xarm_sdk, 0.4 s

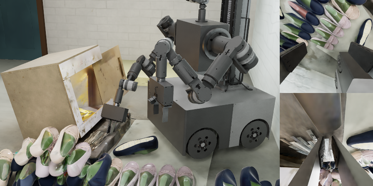R 520 -102 19, 36 30 -88, -64 77 0, 14. L 419 408 324, 1 2 -100, 1 -100 -2, 86. Camera 960 1612 909, -33 -88 -34, -94 35 0
right.set_servo_cartesian([519.9, -101.7, 18.8, -179.9, 28.1, -140.5])
right.set_gripper_position(134)
left.set_servo_cartesian([418.7, 408.1, 324.2, -179.0, -0.3, 0.6])
left.set_gripper_position(850)

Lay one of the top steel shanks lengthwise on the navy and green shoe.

right.set_servo_cartesian([522.4, -99.5, 18.9, -179.9, 28.1, -140.5])
right.set_gripper_position(0)
